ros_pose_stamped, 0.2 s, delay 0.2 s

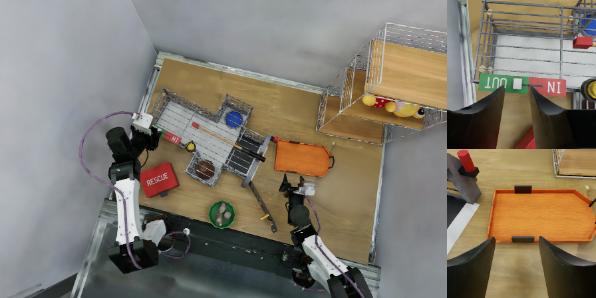R 323 -170 90, 97 10 -22, 11 -99 -1, 60. L 359 403 197, 85 -15 -51, -16 -99 1, 33. Camera 172 93 1117, 19 4 -98, 23 -97 0
right_pose: {position: {x: 0.3232, y: -0.1702, z: 0.0903}, orientation: {x: -0.780, y: -0.039, z: -0.624, w: 0.036}}
right_gripper: {position: 0.0599}
left_pose: {position: {x: 0.3593, y: 0.4033, z: 0.1966}, orientation: {x: 0.867, y: -0.068, z: 0.492, w: 0.045}}
left_gripper: {position: 0.0329}

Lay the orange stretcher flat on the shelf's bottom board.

right_pose: {position: {x: 0.3275, y: -0.1760, z: 0.0735}, orientation: {x: -0.788, y: -0.034, z: -0.615, w: 0.020}}
right_gripper: {position: 0.0606}
left_pose: {position: {x: 0.3593, y: 0.4035, z: 0.1965}, orientation: {x: 0.867, y: -0.068, z: 0.492, w: 0.045}}
left_gripper: {position: 0.0341}
